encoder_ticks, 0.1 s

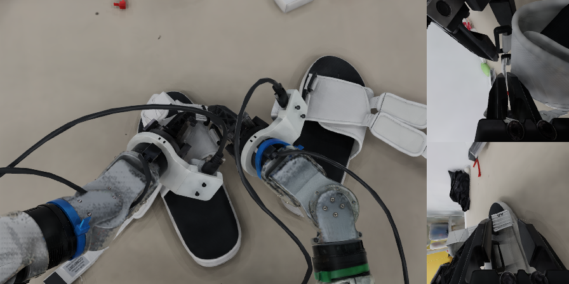R joints -44 1 -10 20 78 37 -32, 422 -9 50, 76 47 -44, -21 -47 -86, 36. L joints -91 47 -108 5 -2 20 4, 416 34 69, 76 -46 -46, -24 46 -86, 2. Camera 83 28 661, 45 -4 -89, -8 -100 0
1545,2060,1938,2272,2934,2473,1682,36,1017,2583,823,2099,2031,2279,2098,2

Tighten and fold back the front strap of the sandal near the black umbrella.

1527,2063,1942,2314,2916,2451,1704,35,1017,2583,823,2099,2031,2279,2098,0
